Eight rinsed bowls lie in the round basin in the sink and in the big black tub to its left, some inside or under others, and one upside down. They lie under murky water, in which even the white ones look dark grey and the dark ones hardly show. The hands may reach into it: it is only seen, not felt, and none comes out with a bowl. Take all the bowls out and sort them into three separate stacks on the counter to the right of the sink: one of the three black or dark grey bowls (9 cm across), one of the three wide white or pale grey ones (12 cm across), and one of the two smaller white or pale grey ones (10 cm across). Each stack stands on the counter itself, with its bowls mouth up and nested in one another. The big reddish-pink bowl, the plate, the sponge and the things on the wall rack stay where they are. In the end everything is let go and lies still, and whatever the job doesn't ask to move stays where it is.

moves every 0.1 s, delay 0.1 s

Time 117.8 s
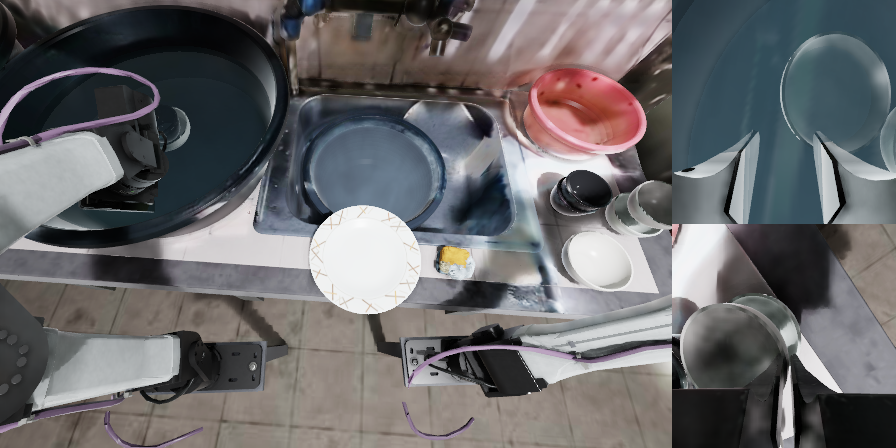C567 R672610306523580555574523437006 L404615319423563511491471595045

R497508500500500503495
R497508500500500503495
R497507500
R497505499
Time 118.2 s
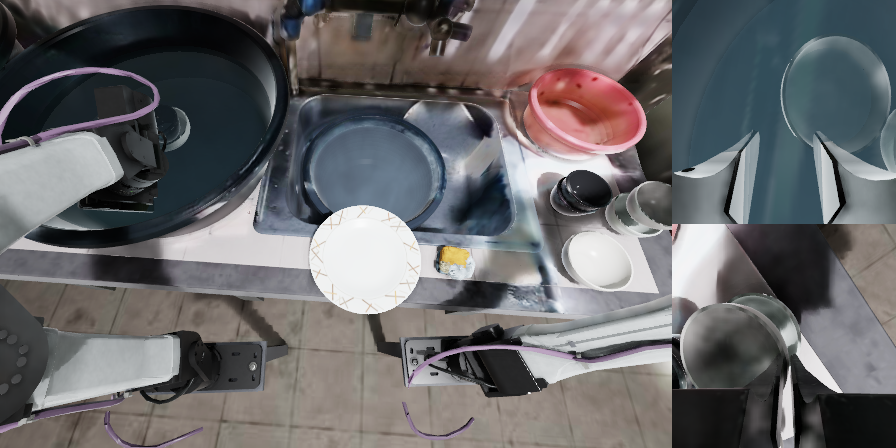C567 R672611306522580555574523437006 L404615319423562511491471595045

R497504500
R497504499
R498507499498500504495 L495506501501501499500
R499509499497500506495 L489512503501502498500
R502516501496500506495 L482519503502502498500
R505519502497500505495 L479522507502503497500
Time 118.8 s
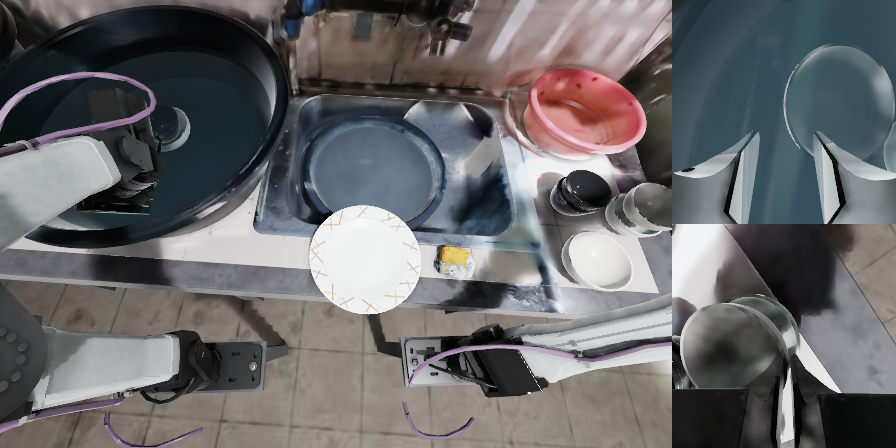C567 R673613307520581555573525437006 L400617318422562510490471595045

R501520500497500504495 L484519511503504497500
R498521499497500503495 L489513514504504497500
R497512499 L497507514504505497500
R498507499 L502504512504504497500
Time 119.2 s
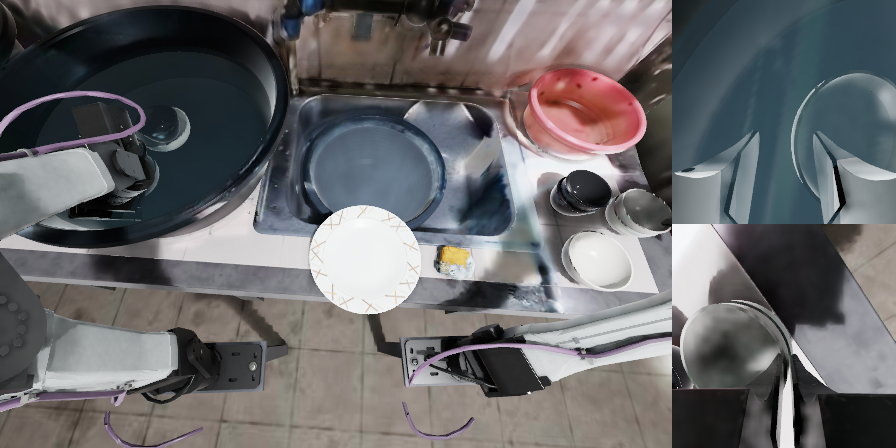C567 R674620307517583554572527436006 L394622318422562509489472595045

R497506498498501500521 L504504509503504497460
R497506498498501501521 L505504507502503497460
R497505498498501501517 L506505506501503497472
R498501498 L506505504501503496500
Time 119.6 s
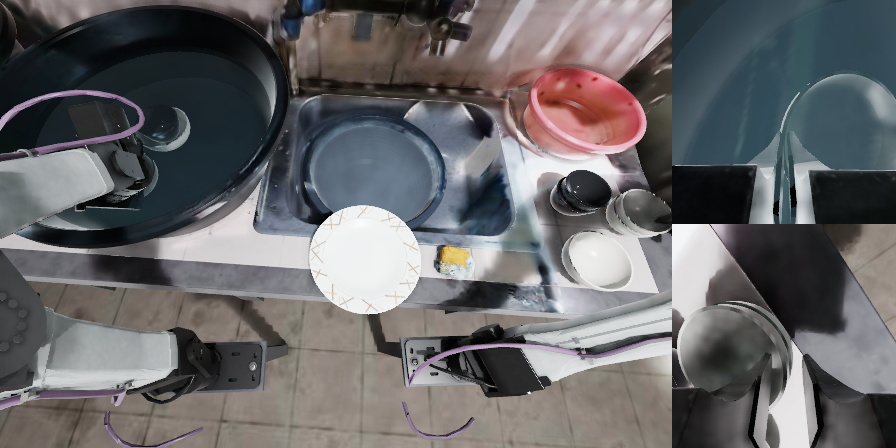C567 R674621307517583554572527436025 L393621319421561511490470595002

R498501498 L506506504501503496500
R498501498 L506506504501503496500
R498501498 L506506504501503496500
R498501498 L506506504501503496498
R498501498 L506506504501503496498
R498488496 L506505503500503496498
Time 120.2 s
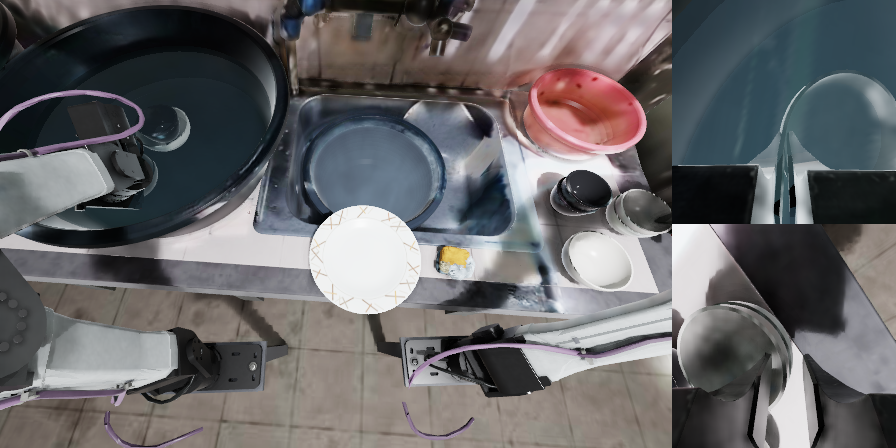C567 R674621307517583554572527436025 L393621320422561512491469595002

R498476494499501499500 L506505502500502497498
R490459490499500500500 L504493500
R483443486 L503482499500500499498
R469443488499498499500 L507469499499501499498
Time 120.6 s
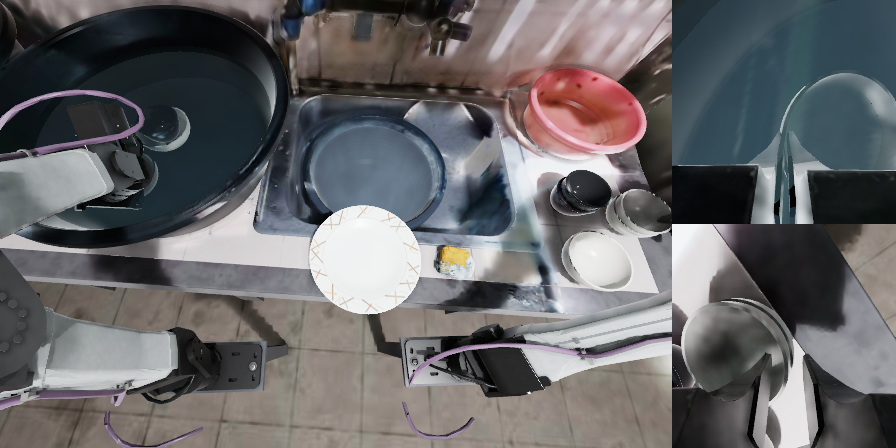C567 R673619306516583553572527436025 L393621320422561512491469595002

R458447493499497498500 L510455500500503499498
R449457497499495499500 L511444499501504500498
R445472501498495501516 L518440501503507501498
R443482505498494502516 L526444500502511501498
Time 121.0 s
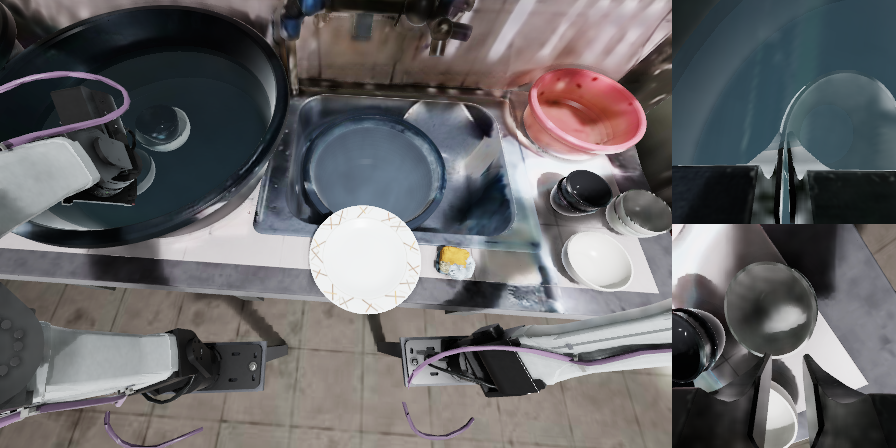C567 R662605303516583554573527437032 L395612319424563514493471596002

R443485506498494502510 L533450498500513501498
R459484504499496500500 L525460497500510500498
R463481504499497498500 L525460497500510501498
R460482504499497498500 L527457497500511501498
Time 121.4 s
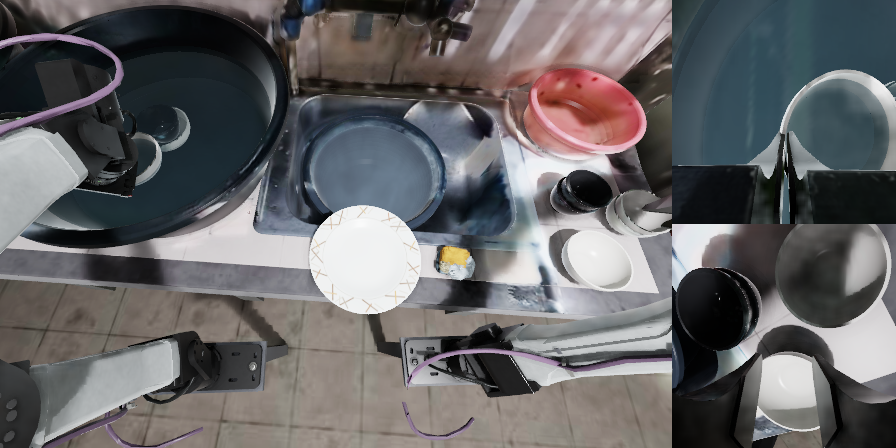C567 R649604305510584553576528441041 L403604319426564521504473596002

R452483505499497499500 L534452497501514501498
R463483504499498498500 L526456498503511501498
R465482503499498497500 L526458496503511501498
R463485502498499498500 L529460494501511500498
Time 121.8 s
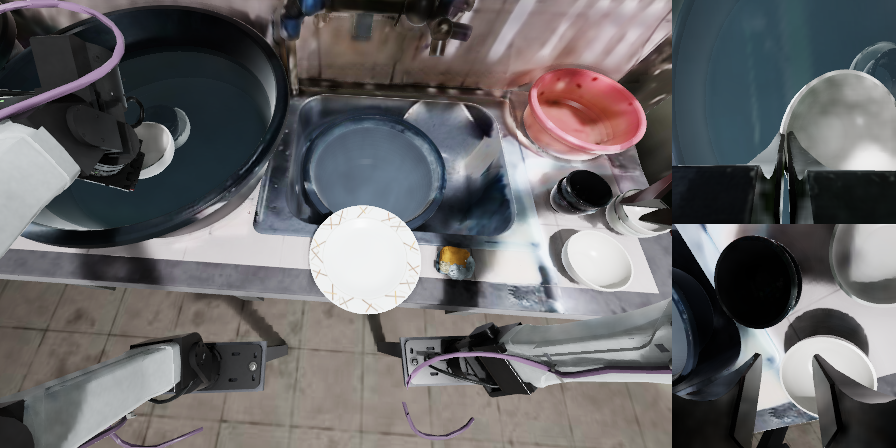C567 R637602307507584554578529445041 L412596319430565529516475595002

R454486502497498499500 L536456495501514500498
R464486501498499498500 L527459496503511500498
R465486499498499498500 L528461494503510500498
R462489498497500498500 L531464492502511500498
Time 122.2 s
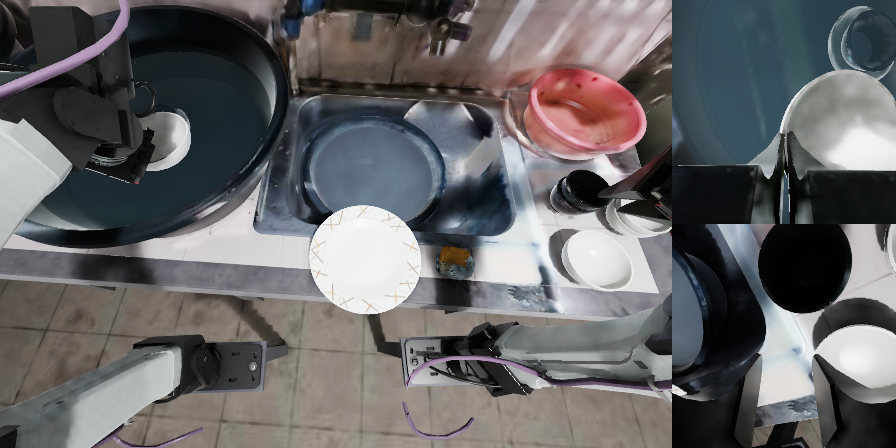C567 R625599309504583555581530449041 L421589319435566537529476593002

R454490499496499499500 L539462494502514500498
R463489499497499498500 L529465494503511500498
R465488497497500498500 L528467493503510500498
R462491495496501499500 L531469492503511500498
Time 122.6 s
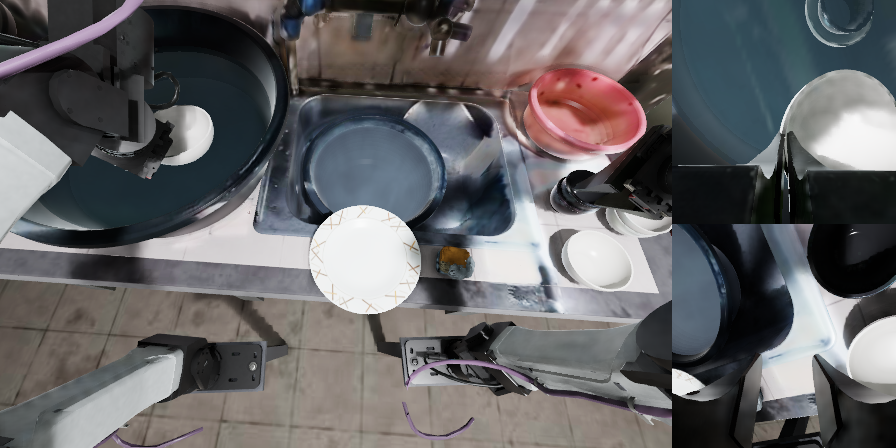C567 R613596311502583555583530453041 L433583319441567545542478588002

R454492495495500500500 L540467493503514500498
R463492495496500500500 L530470494504510500498
R464492493496501499500 L529473495505509499498
R462493492495501500500 L531477495504509499498
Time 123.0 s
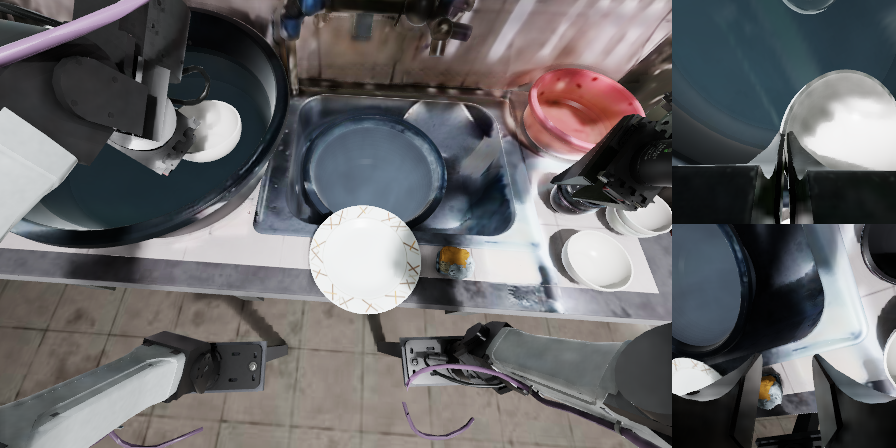C567 R602594313499583555585530456041 L444579319448568552554479581002

R454493493495500500500 L540477496504512499498
R464493492495501499500 L530478498505508499498
R466494491495502499500 L529484500505507499498
R464495491495502499500 L531488501504507499498
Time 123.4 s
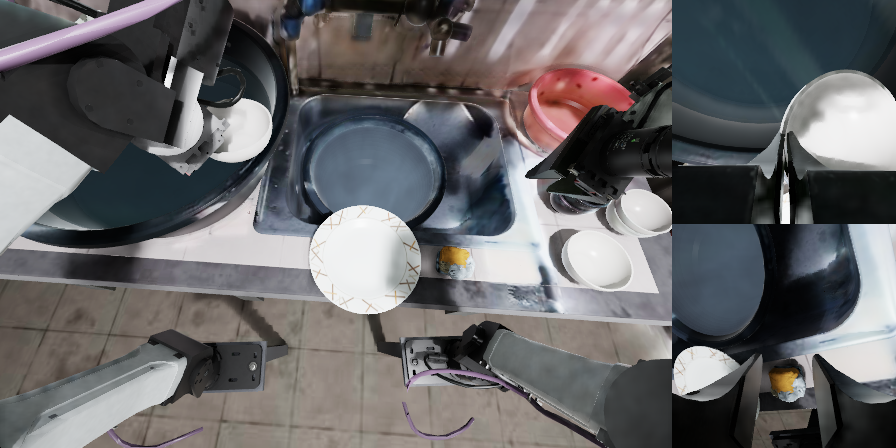C567 R590592315496584555586531460041 L455576318457568559566478572002

R456494492495501499500 L540489503504510499498
R466494490496502499500 L530486503505507498498
R469494490496503499500 L528488505506507498498
R468495491495503499500 L531490508507508497498
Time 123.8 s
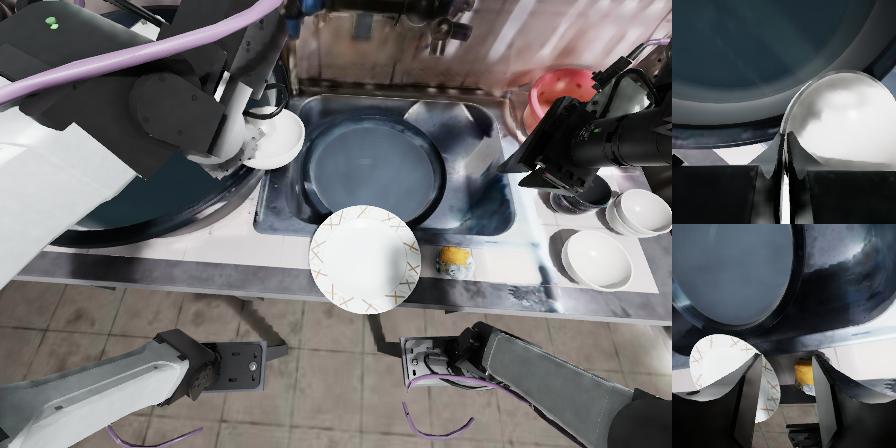C567 R577590316492584554587532463041 L466578318464569563574481564002

R460495492495502498500 L540494511507512496498
R470495491496502498500 L533494511507510496498
R473492492497504497500 L531500513507511496498
R472490493498504497500 L532506513506512497498
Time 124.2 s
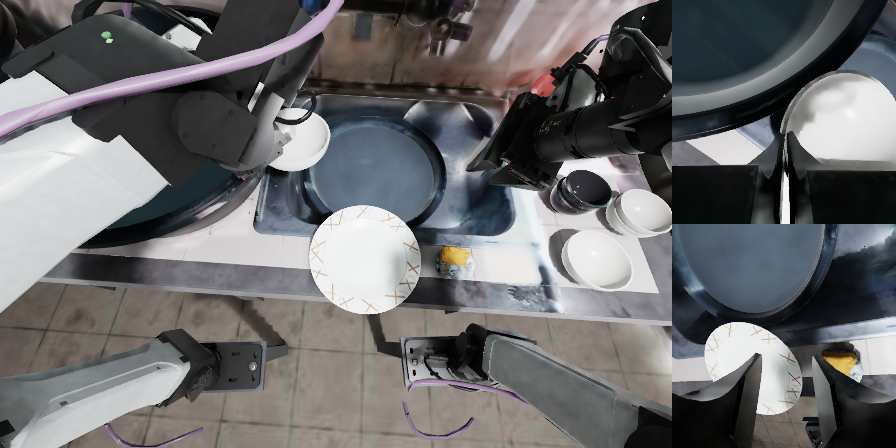C567 R564590317488586550588532466041 L476579319472568568581478555002

R464488495499502497500 L539511515506515497498
R474486496500503497500 L534505514506512496498
R477484498501504497500 L533507516507512495498
R474485500500504497500 L532510518507513495498
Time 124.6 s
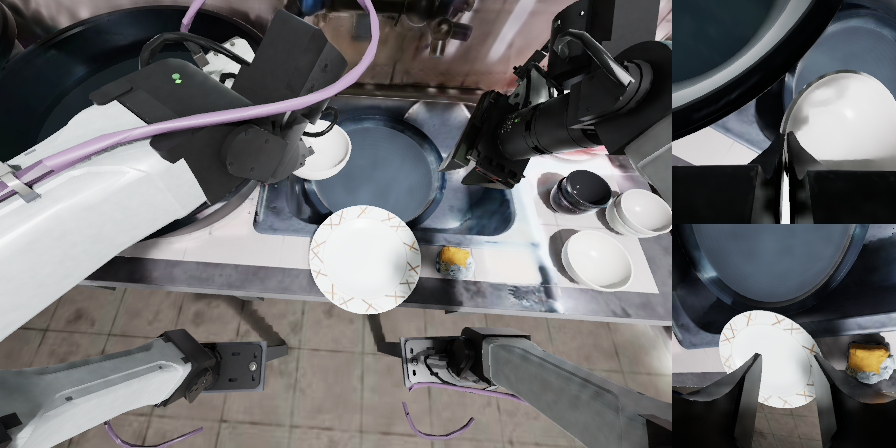C567 R552589317486587548589532468041 L484586322481568570587479545002

R466486500500502497500 L536517519507516495498
R475490500499503497500 L532511517507513495498
R481497502499504496500 L533508518508513494498
R485500505499505496500 L533505519509513493498
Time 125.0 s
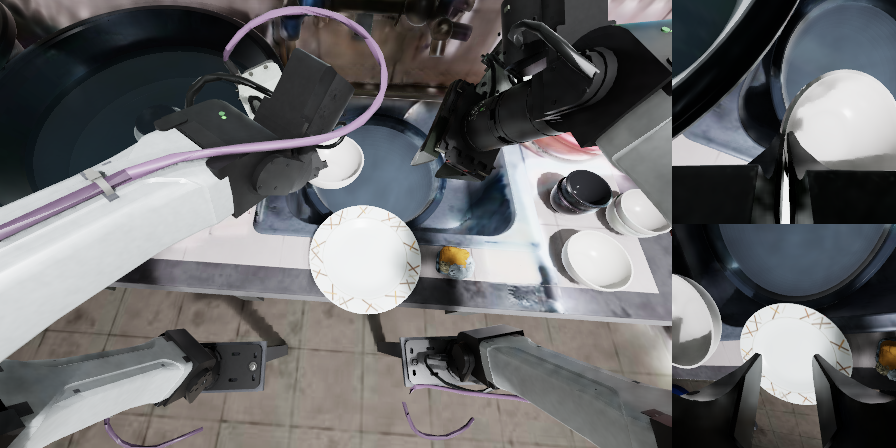C567 R540586317483586547590533471041 L490596324490569572592479534002

R484501506500504496500 L532507519508513494498
R485499508502503496500 L530506517507512494498
R489496510504503496500 L527501516507510494498
R494496512505504497500 L524496514508508494498
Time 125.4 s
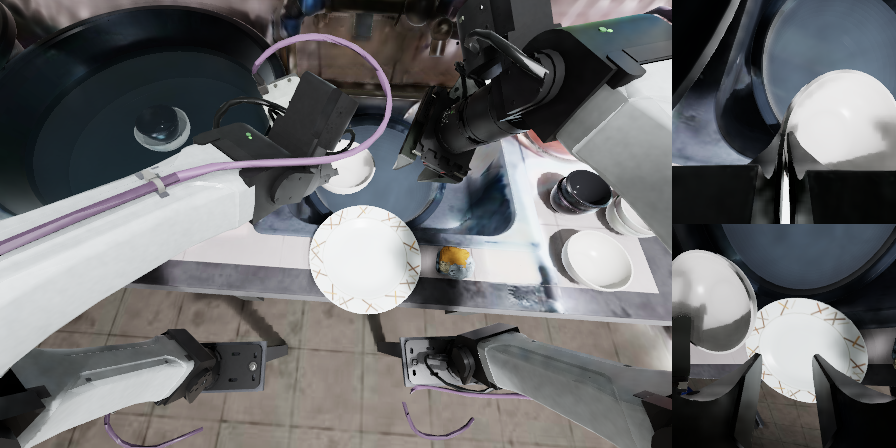C567 R534590318484589543590531470041 L495603327499568573595477523002

R498497513505504497500 L521494513507507494498
R500498513505504497500 L519494511507506494498
R500500512505503496500 L517494510506505495498
R500502510504503496500 L516494510506504495498
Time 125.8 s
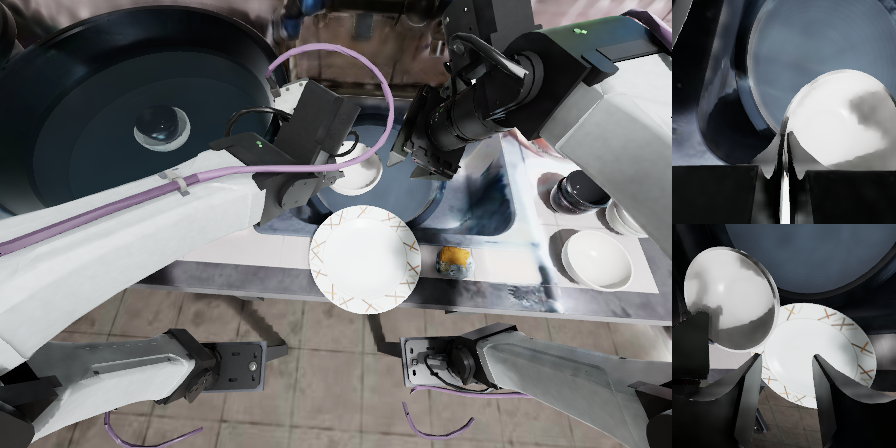C567 R532591320484588544590532470041 L499606329505567574596475516002

R500503509504502496500 L516494510505504495498
R501505508503503496500 L515494510505504495498
R503504506503503496500 L513492508505503495498
R503503503502503496500 L511490507505502495498
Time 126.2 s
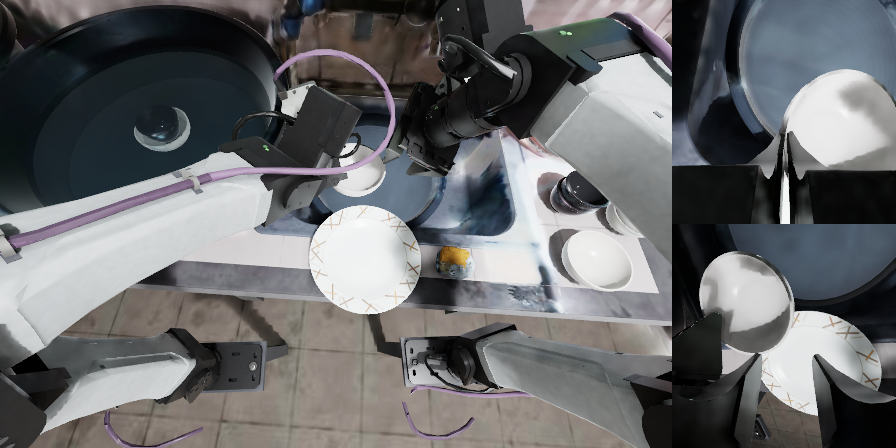C567 R531592322483587546590533470041 L501608330508566574596475513002

R504502502502502496500 L510488507505501495498
R504501502502502496500 L509487507505501495498
R504501501502502496500 L508488506505500496498
R504501501502502496500 L508488506505500496498
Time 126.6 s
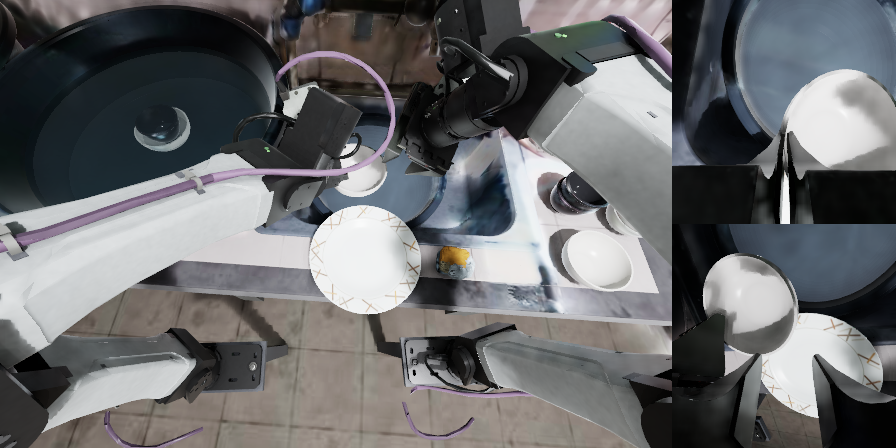C567 R531592323483587546590533470041 L501608330509566575596474511002

R504502501501502496500 L508488506505500496498
R504502500501502496500 L507488506505500496498
R504501500501502496500 L507488506504500496498
R504501500501502496500 L507488506504500496498
R505501500502502496500 L507488506504500496498
R504501500501502496500 L508488506504500496498
R504501500501502496500 L508488506504500496498
R504501500502502496500 L508488506504500496498
R504501500502502496500 L508488506505500496498
R504501500501502496500 L508488506505500496498
R504500501502502496500 L507488506504500496498
R504500501502502496500 L506489505504500496498
R504500501502502496500 L506489505504500497498
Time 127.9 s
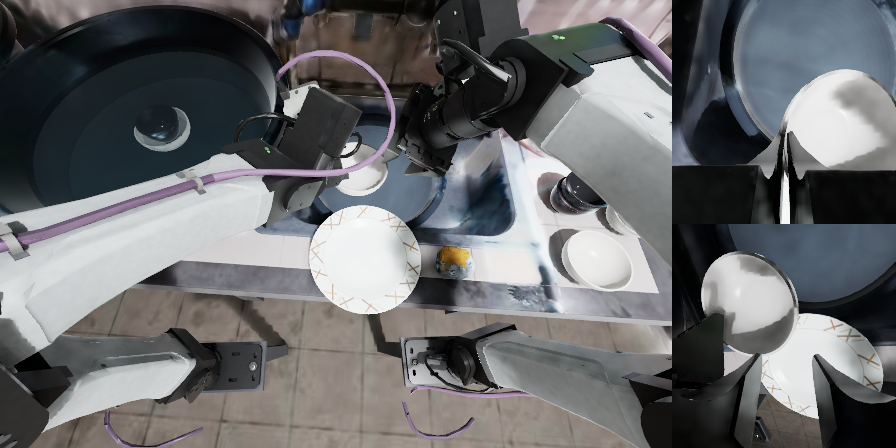C567 R531592323483587546590533470041 L502608331509565575596473511002

R504500501502502496500 L506489505504500497498
R504500501502502496500 L506489504504500497498
R504500500501502496500 L506489504504500497498
R503499500501502497500 L506489504504500497498
R503499499 L506489505504500497498
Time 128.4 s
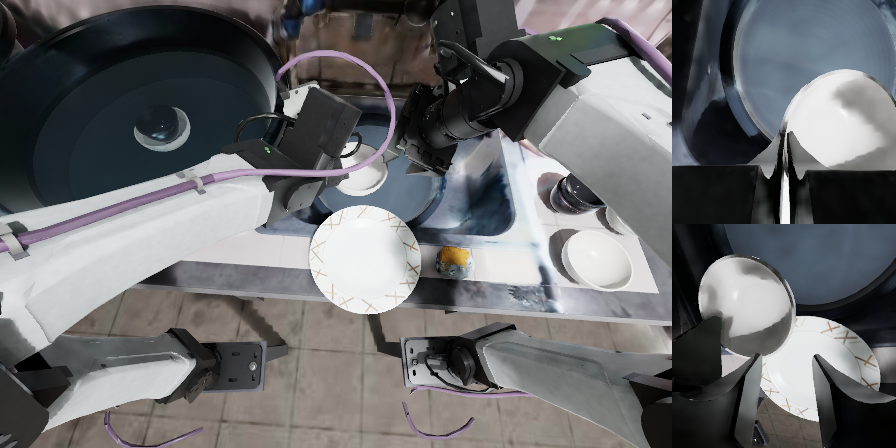C567 R531593323486587547590531470041 L502608331510565575596473511002

R502499499 L506489504504500497498
R501499499 L506490504503500497498
L505490503503500497498
L505490503503500497498
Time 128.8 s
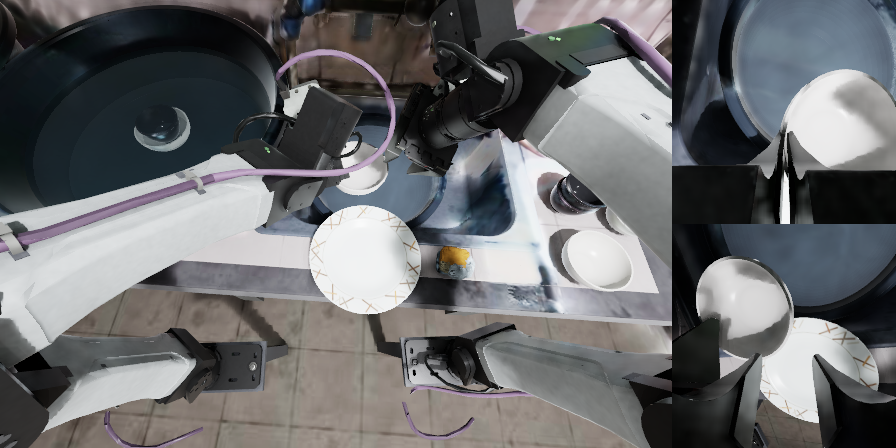C567 R532593323487587547590530469041 L502607331510565575596473511002

R499504500 L503495502501500499498
R497508502499500501500 L500500500500500500498
R496515502499500502500
R494519503498500503500
R492523504498500504500
R491522506498499505500
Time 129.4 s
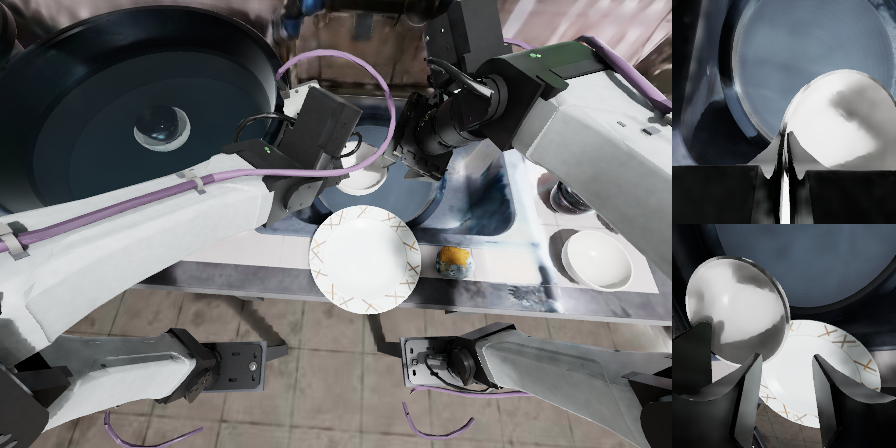C567 R531598323488588546590529468041 L502607331510565575596473511002

R492515506499499505500
R491511507500499504500
R491509507500499504500
R492510506500499504500
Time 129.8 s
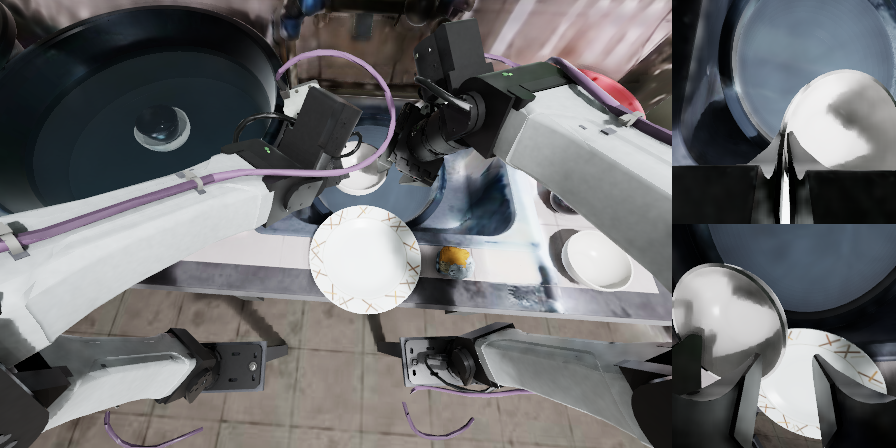C567 R530603325487588545590530468041 L502607331510565575596473511002

R493511504499499504500
R493509504499499503500
R494508504499499503500
R495508504
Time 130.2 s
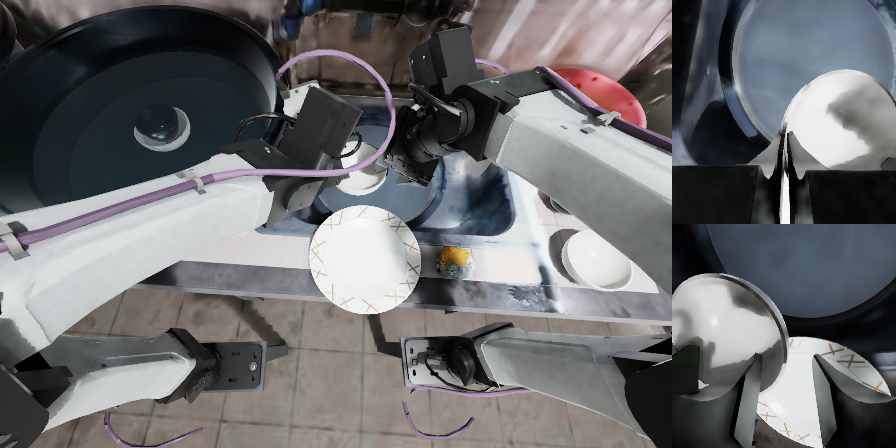C567 R530606326487588546590530467041 L502607331510565575596473511002

R496508503500499502500
R497506502
R497504501
R497502500
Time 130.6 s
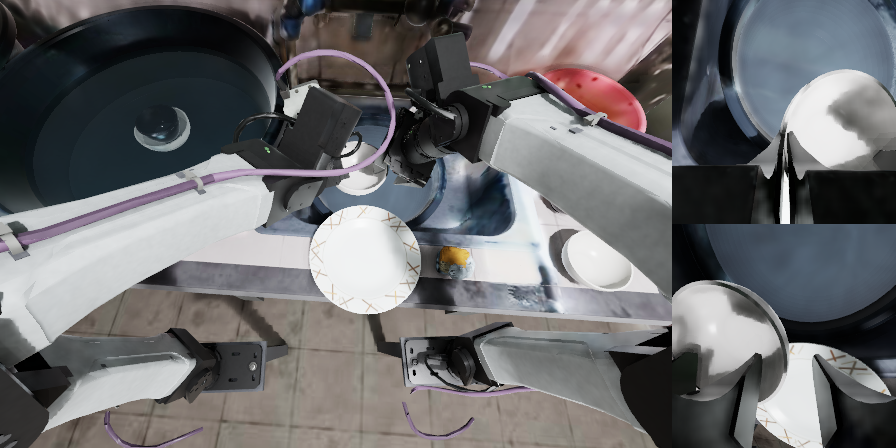C567 R530607327487588546590531468041 L502607331510565575596473511002

R497502500
R497502499
R497502499
R497502499
R497502499
R497502499
R497502499
R498501499
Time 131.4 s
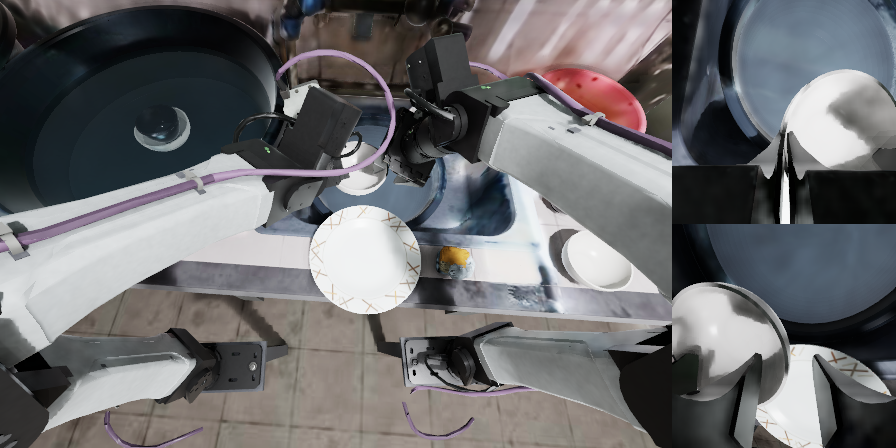C567 R529608327486588546589531468041 L502607331510565575596473511002

R498500499
hold
hold
hold
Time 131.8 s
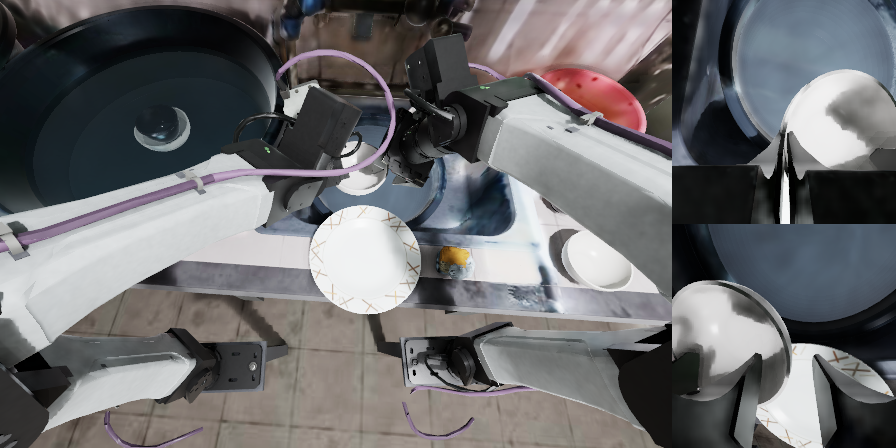C567 R529608327486588546589531468041 L502607331510565575596473511002

R500500500499500500460
R500500500499500500460
R500500500499500500478
R499499499500499500494
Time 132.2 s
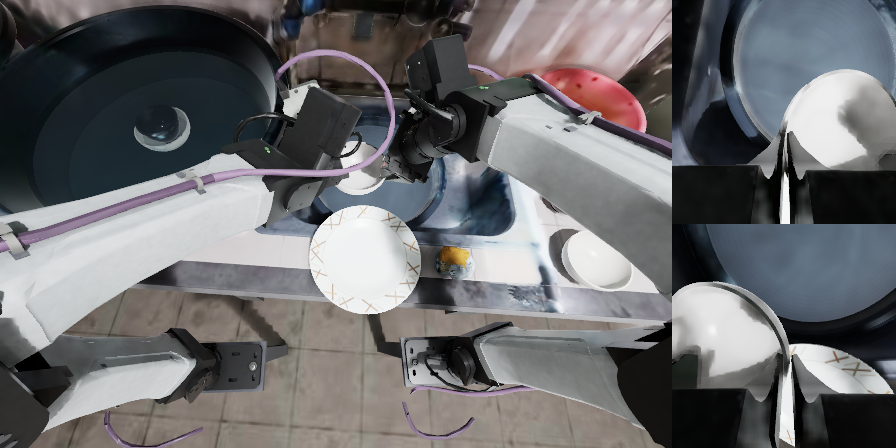C567 R529608327486588545589531466007 L502607331509565576596473511002

R499499499500498500494
R499499499500498500494
L501499500500500500528
L501499500500500500528
L501499500500500500521
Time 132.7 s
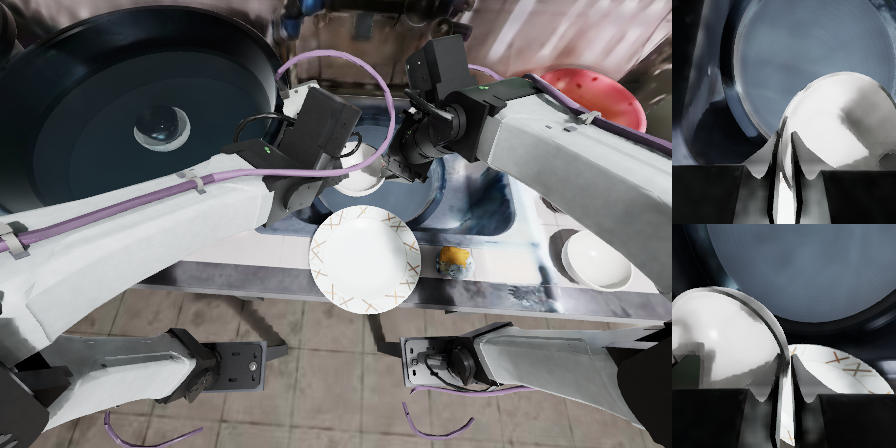C567 R529608328486588546589532467006 L502607331509565575596473511018

hold
hold
hold
hold
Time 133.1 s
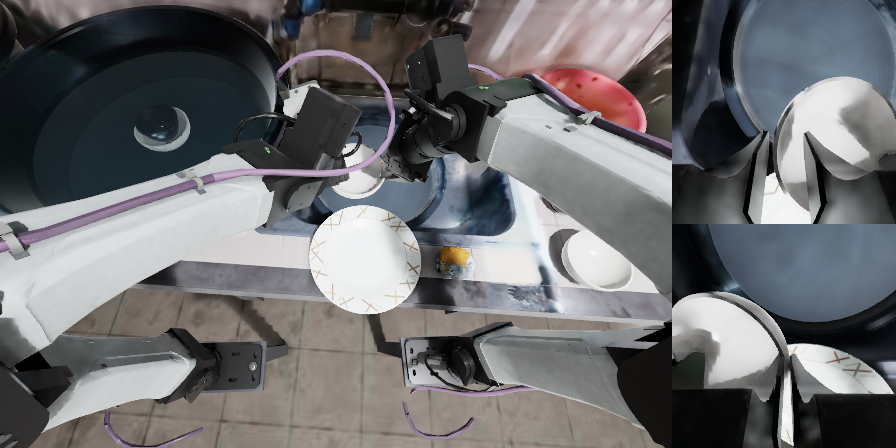C567 R529608327485588545589532468005 L502607331509565575596473511028

R504507498 L500493493
R507515497 L498486485
R520517492500501500496 L492475481501499499500
R532511491502502500496 L484463480503498499500
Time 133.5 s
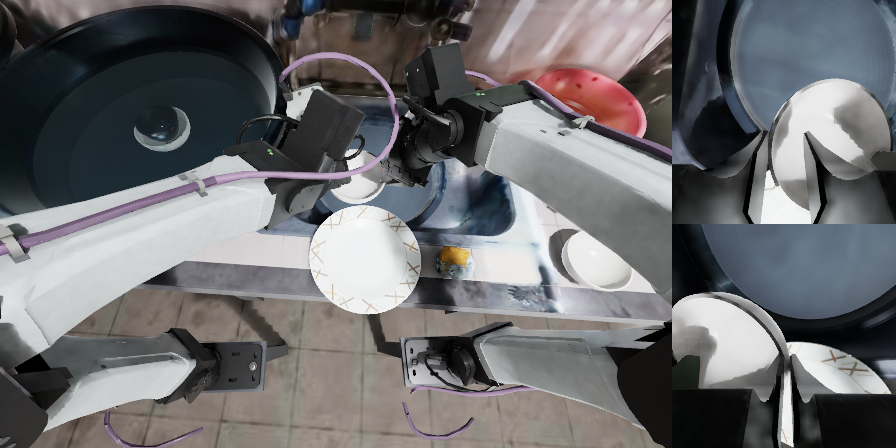C567 R530612325485589543590530468005 L503607329510566575596474510029

R536501493504503501496 L481460482504497498500
R537488496508503501496 L472465489505495499500
R536482496509501502497 L465470496506493500500
R540484493507501501497 L458471501508491501500
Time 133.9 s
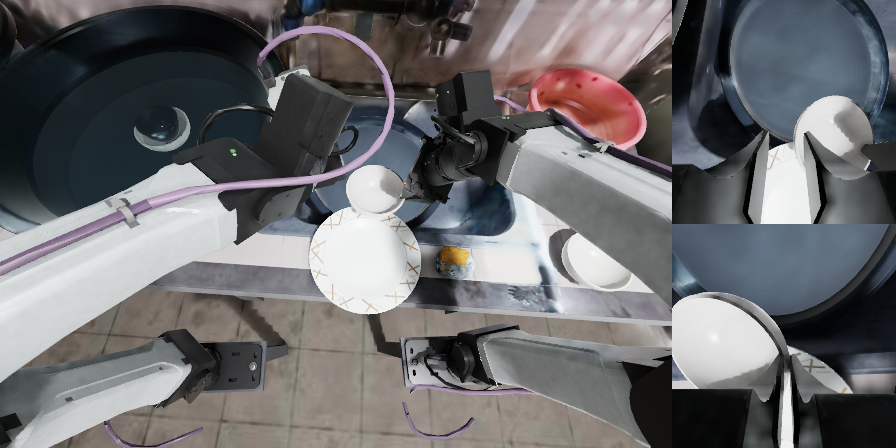C567 R541616320488590541589529464005 L500595326514560579594468508029

R529488494506500501497 L463480501506492502500
R528491490504499500497 L461484500506493503490
R530492484 L458486501506493504490
R539491482502500500497 L451483503507492503493
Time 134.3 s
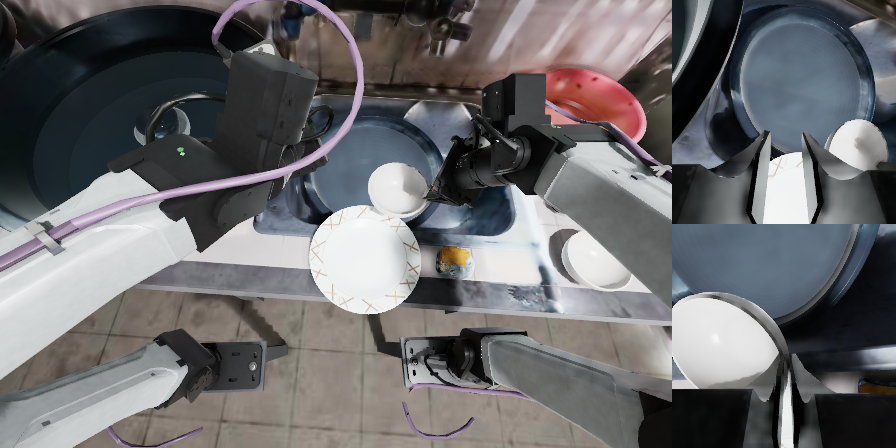C567 R552613319488588545588531463005 L492587327511554584593464511023

R529491485 L463483502507494502500
R527492484501499500497 L465487502505495502500
R528494482 L463492503503496502500
R538493479501501500497 L456493505503496501500
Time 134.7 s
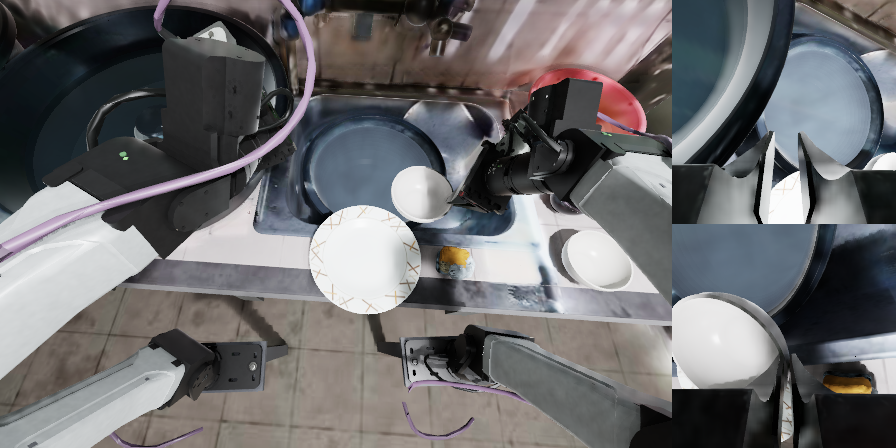C567 R563612315489588546587531462005 L481582329503549587592464517019

R527493483 L465494503503497501500
R524492483 L469496502501499501500
R526492482501498501497 L468499504500500501500
R536492479 L459502506498499501500
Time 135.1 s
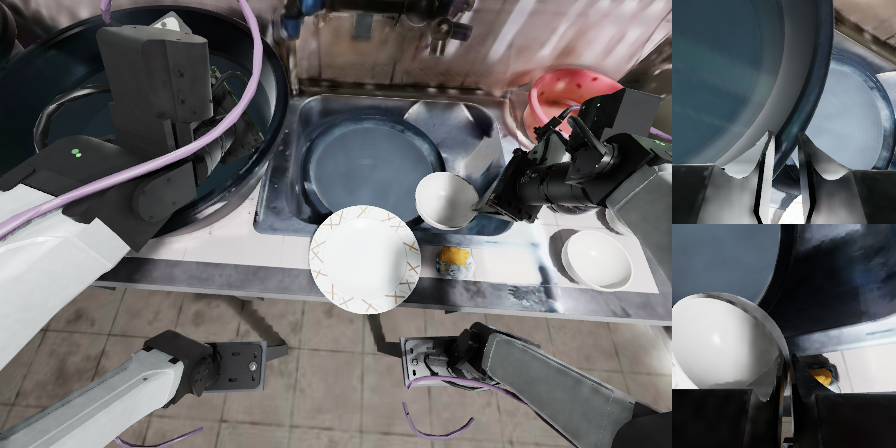C567 R574611311490588546586531459005 L468581332497548587591464522019

R526491485 L469501503
R525489488502497500497 L473503503498501501500
R528488489503497500497 L473505505496501501500
R538488486502500500497 L463508507495499501500
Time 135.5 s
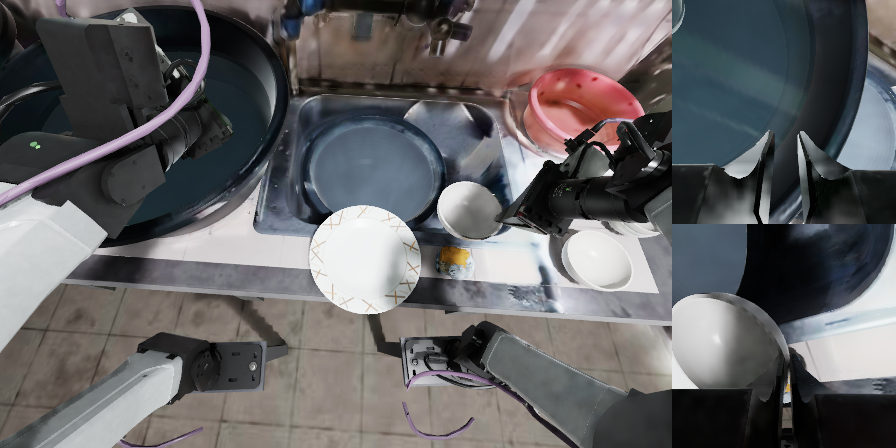C567 R584611305491588546585531458005 L457582334494550586590465527019

R528490489 L471506506496500501500
R526490489 L473505506496501501500
R527490488502498501497 L471504507495502501500
R536489485 L464507509493500501500
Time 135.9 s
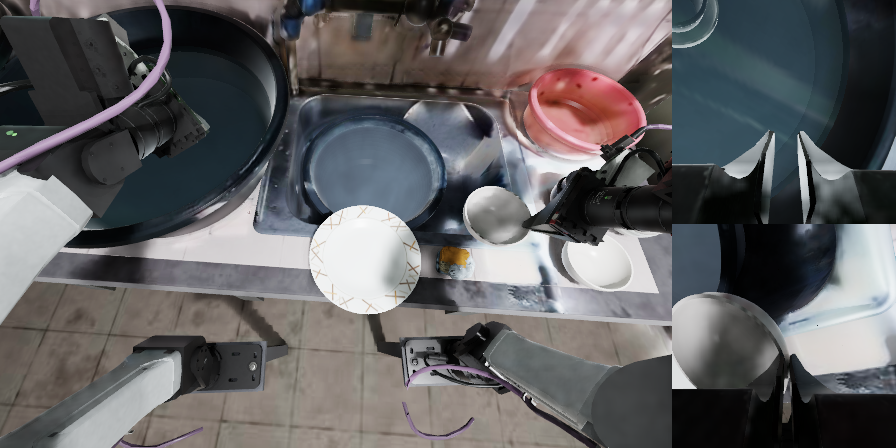C567 R595609301493588547585530456005 L446585336490554583588466533019

R526490489 L472506505494500501500
R525490489502498501497 L474509503493502500500
R526490487502499502497 L471510503493502500500
R535490483 L463512506491500500500
